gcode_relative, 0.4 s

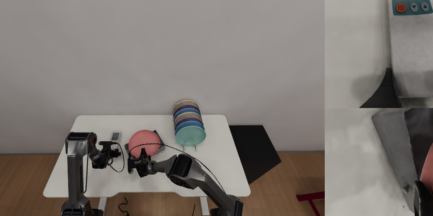R 303 78 80, 57 6 -82, 82 7 57, 4. L 390 304 16, 68 0 -73, 0 -100 0, 57. Camera -96 -31 1005, 66 0 -75, -1 -100 0

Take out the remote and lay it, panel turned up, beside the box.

T1 G91 G1 X-0.2 Y-0.1 Z-6.0 A0.0 B0.0 C0.0 S0.0
T2 G91 G1 X-0.9 Y1.0 Z-1.0 A0.0 B0.0 C0.0 S54.0
